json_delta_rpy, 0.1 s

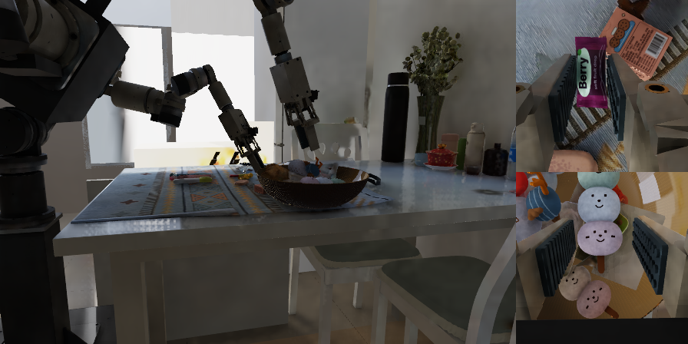R 548 -259 149, 34 3 -94, 9 -100 0, 36. L 486 -33 62, 42 -31 -86, -59 -81 0, 19. Camera 273 -960 214, 22 96 -17, 98 -22 0

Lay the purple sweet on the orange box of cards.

{"left": {"position": {"x": -3.4, "y": -9.4, "z": 2.4}, "rotation": {"roll": -1.5, "pitch": -0.3, "yaw": 2.0}, "grip": 0.16}}
